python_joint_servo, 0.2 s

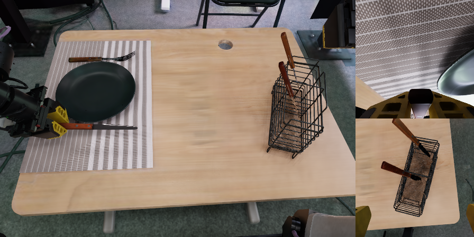R joints -23 77 97 -84 -9 -17, 263 -344 307, 46 -2 -89, -7 -100 -1, 94. L joints 4 93 55 -47 28 -81, 286 202 64, 10 -46 -88, 99 -7 15, 15. Camera -29 -25 558, 55 -6 -83, -7 -100 3
right.servo_j([-0.402, 1.342, 1.692, -1.460, -0.160, -0.294])
right.gripper.move(0.094)
left.servo_j([0.074, 1.629, 0.962, -0.828, 0.488, -1.416])
left.gripper.move(0.015)

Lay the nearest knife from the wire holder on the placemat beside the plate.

left.servo_j([0.105, 1.730, 0.964, -0.870, 0.466, -1.432])
left.gripper.move(0.012)
